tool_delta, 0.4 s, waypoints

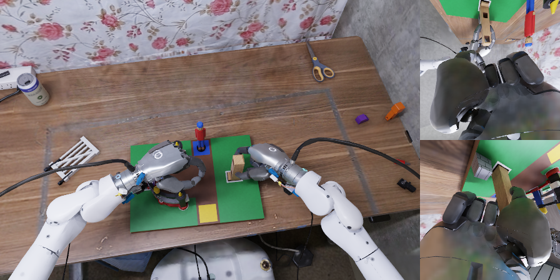R 84 945 384, -50 86 -4, 9 1 -100, 28, tips -67 -146 225, -65 -185 228, -24 -140 128, -9 -151 127, 10 -155 115. L -21 829 310, 65 76 -3, 41 -32 85, 0, tips -58 169 200, -59 174 202, -31 151 116, -11 156 108, 6 158 101. Camera 1037, 0 89 45, 100 0 0

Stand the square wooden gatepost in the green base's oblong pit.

R504500506500500500472 L500500500500500500500t500499500i500499500r500500500l500500500
